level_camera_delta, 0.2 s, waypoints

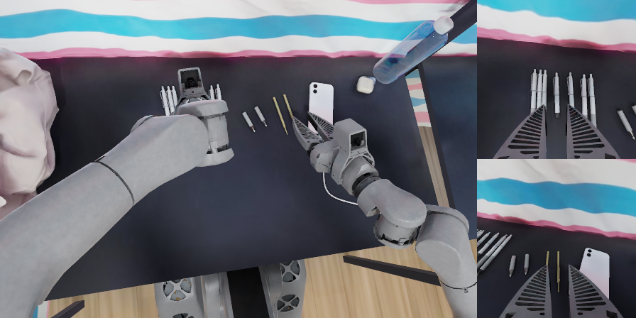R 268 716 254, -26 63 73, 95 1 33, 33. L -12 727 256, -8 92 38, 98 0 20, 37. Base. Camera 779, 14 97 20, 99 -14 0

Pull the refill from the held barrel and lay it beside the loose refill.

R501465480500500499527 L494457485501500500524 B499500500
